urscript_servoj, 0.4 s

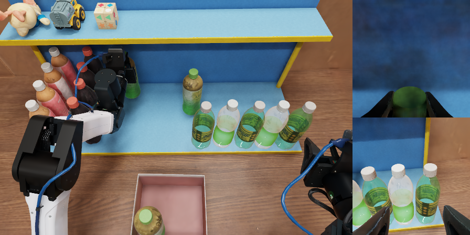R joints -34 35 34 -17 -28 -8, 262 -334 277, 96 -9 -28, -10 -100 0, 50. L joints -11 132 83 53 -9 1, 638 152 207, 100 -4 6, -4 -100 0, 28. Camera 24 -21 741, 56 0 -83, -2 -100 -1
servoj([-0.6010, 0.6116, 0.5857, -0.3035, -0.4868, -0.1442]) # right
rq_move(118) # right
servoj([-0.1977, 2.3013, 1.4496, 0.9183, -0.1564, 0.0126]) # left
rq_move(178) # left

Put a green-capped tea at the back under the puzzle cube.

rq_move(116) # right
servoj([-0.1780, 2.3378, 1.5048, 0.9259, -0.1710, 0.0254]) # left
rq_move(255) # left
